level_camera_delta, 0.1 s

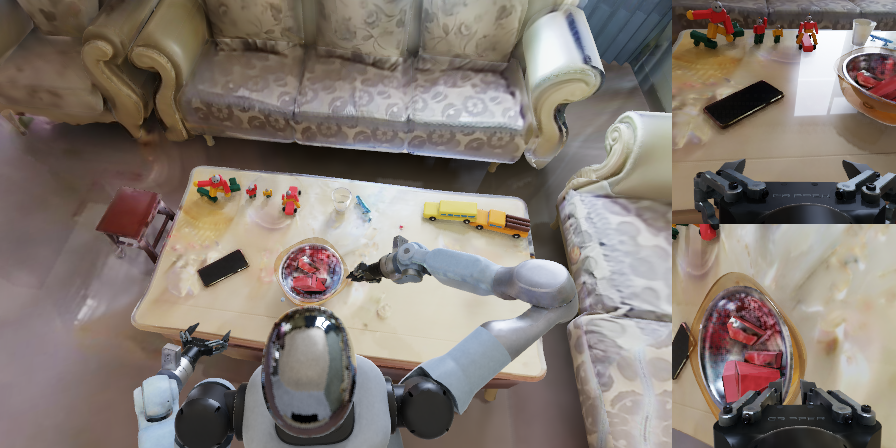R 60 1214 541, -57 81 16, 79 59 -17, 19. L -363 1211 376, 21 60 77, 97 -4 -23, 103. Camera 1331, 1 85 53, 100 -1 0

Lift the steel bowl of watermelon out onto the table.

R496502504498501502499
